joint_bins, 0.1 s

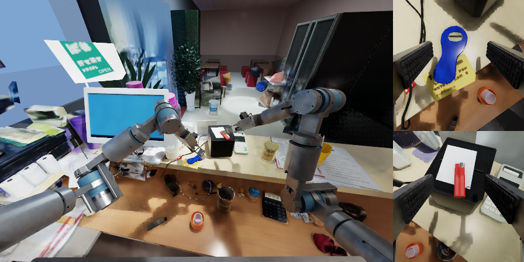R joints 158 -95 -90 -96 13 118 -7, 590 -162 472, 67 28 -69, 38 -93 0, 67. L joints -147 -100 146 -83 -35 94 -24, 564 -6 345, 33 -32 -89, -70 -72 0, 71. Torso joints 138. Base. Camera 47 0 839, 83 0 -56, 0 -100 -1

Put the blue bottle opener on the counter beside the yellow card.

129 128 129 127 128 129 128 204 128 129 128 126 128 129 127 199 128 128 128 128
